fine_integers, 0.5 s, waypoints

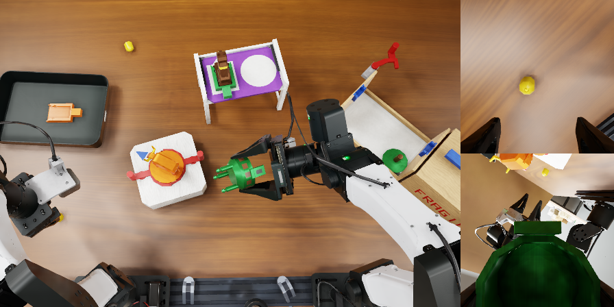R 219 -2 183, -12 96 -26, -84 -24 -48, 64. L 164 393 116, 3 -3 -100, -78 -63 -1, 56. Camera 29 22 903, 30 0 -95, -1 -100 0
21874,-155,18335,-17174,8514,8148,6426,16390,39314,11614,28250,-13459,651,5567

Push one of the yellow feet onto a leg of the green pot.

21942,-208,18267,-17174,8517,8151,5250,16078,41570,9490,28193,-14058,4,5628
